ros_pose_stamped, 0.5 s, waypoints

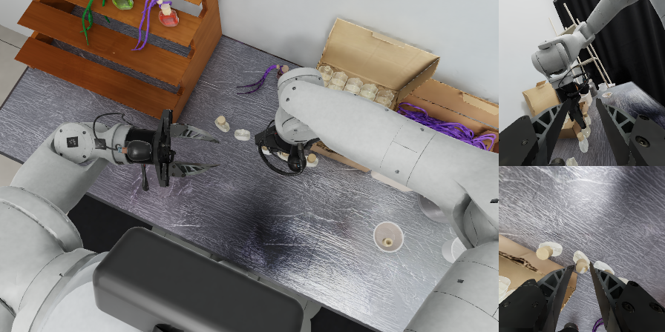R 350 -4 53, 0 0 -100, -50 87 0, 32. L 249 116 189, 32 -95 6, -87 -32 -38, 47. Camera 115 -17 823, 21 10 -97, 41 -91 0
right_pose: {position: {x: 0.3504, y: -0.0044, z: 0.0529}, orientation: {x: 0.257, y: -0.966, z: 0.000, w: 0.000}}
right_gripper: {position: 0.0318}
left_pose: {position: {x: 0.2489, y: 0.1163, z: 0.1895}, orientation: {x: 0.468, y: -0.501, z: 0.663, w: 0.302}}
left_gripper: {position: 0.0467}

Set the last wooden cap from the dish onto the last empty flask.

right_pose: {position: {x: 0.3501, y: -0.0044, z: 0.0705}, orientation: {x: 0.257, y: -0.967, z: 0.000, w: 0.000}}
right_gripper: {position: 0.0332}
left_pose: {position: {x: 0.2489, y: 0.1161, z: 0.1897}, orientation: {x: 0.467, y: -0.500, z: 0.663, w: 0.303}}
left_gripper: {position: 0.0474}
